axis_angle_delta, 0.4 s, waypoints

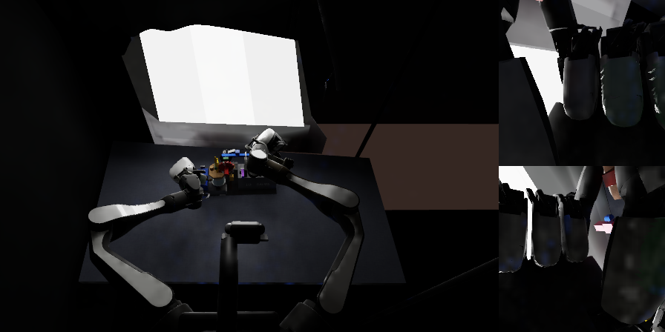R 549 -129 195, -1 -29 -96, -100 2 0, 17, tips 30 95 69, 32 52 72, 19 75 5, 35 73 -7, 50 72 -24. L 530 175 108, 65 -58 -50, 64 77 -5, 18, tips 38 -100 66, 37 -56 67, 19 -76 8, 34 -74 -5, 46 -74 -24. Camera -130 -3 1137, 57 -1 -82, 0 -100 2

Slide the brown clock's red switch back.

right position: 0.0 2.0 0.1; rotation: 0.50 -0.11 0.86 3.7; gripper: 2.5; ring: 0.0 0.0 0.0
left position: 0.0 0.0 0.0; rotation: 0.68 0.19 0.71 0.1; gripper: 2.6; thumb: 0.0 -0.1 0.0; index: 0.0 0.0 0.0; middle: 0.0 0.0 0.0
